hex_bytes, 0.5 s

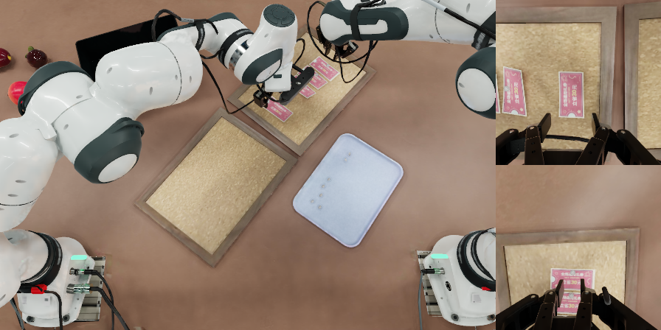R 247 971 713, 1 100 -1, 74 -1 -67, 29. L 58 983 570, 0 100 1, -67 1 -74, 65. Camera 1038, -1 94 34, 100 1 0

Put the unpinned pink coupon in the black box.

7FB7FF8007FD7FD7F7ACA8008017F8800800800459
